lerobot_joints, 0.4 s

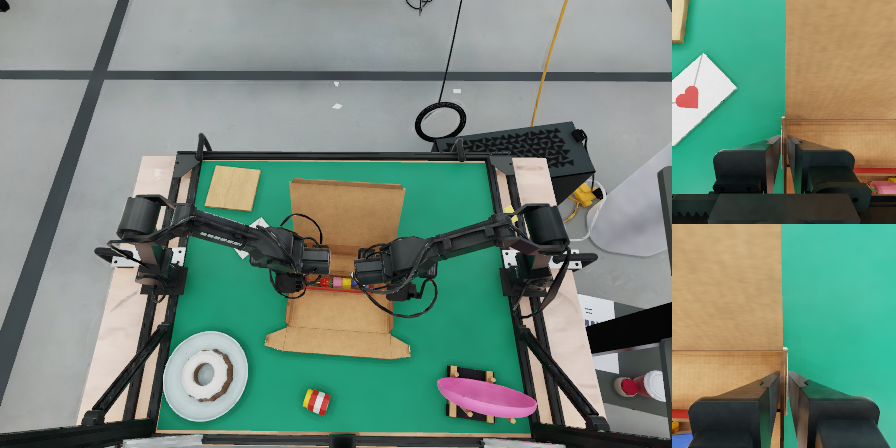R joints 5 111 74 -57 24 -80, 39 -127 56, 41 -2 -91, -6 -100 -1, 5. L joints -2 108 70 -51 -24 91, 56 128 56, 41 -2 -91, -6 -100 0, 5. Camera -284 9 1012, 40 1 -91, 1 -100 -1
{"right_j1.pos": 5.5, "right_j2.pos": 111.1, "right_j3.pos": 73.9, "right_j4.pos": -56.8, "right_j5.pos": 23.5, "right_j6.pos": -80.4, "right_grip.pos": 6, "left_j1.pos": -2.3, "left_j2.pos": 107.6, "left_j3.pos": 69.5, "left_j4.pos": -51.4, "left_j5.pos": -24.5, "left_j6.pos": 90.5, "left_grip.pos": 6}

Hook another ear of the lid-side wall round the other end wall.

{"right_j1.pos": 5.4, "right_j2.pos": 111.2, "right_j3.pos": 73.8, "right_j4.pos": -56.8, "right_j5.pos": 23.4, "right_j6.pos": -80.4, "right_grip.pos": 30, "left_j1.pos": -2.3, "left_j2.pos": 107.6, "left_j3.pos": 69.5, "left_j4.pos": -51.4, "left_j5.pos": -24.5, "left_j6.pos": 90.5, "left_grip.pos": 0}
